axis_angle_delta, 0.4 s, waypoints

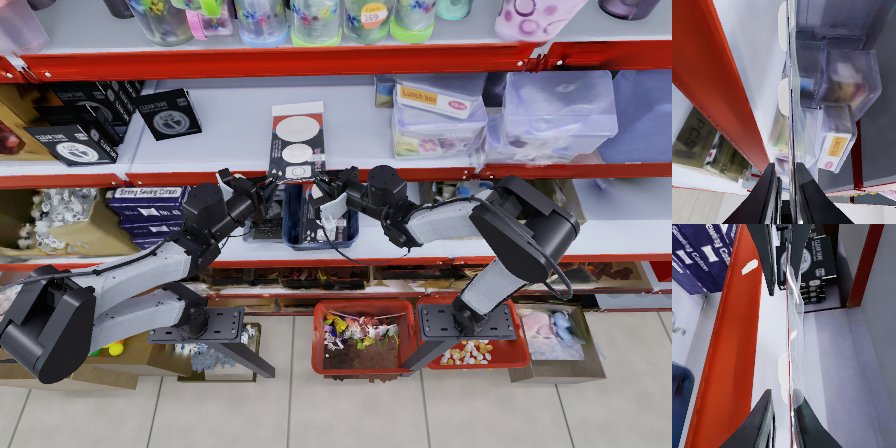R 283 23 379, 56 82 -12, 20 1 98, 13. L 279 123 378, 79 -59 -16, 20 0 98, 13. Camera -199 -26 1024, 49 1 -87, -1 -100 -2

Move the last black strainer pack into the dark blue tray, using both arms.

right position: -8.3 -1.7 10.9; rotation: 0.15 0.56 -0.82 18.7; gripper: 0.0
left position: -5.8 -2.1 11.0; rotation: 0.12 0.56 -0.82 18.8; gripper: 0.0
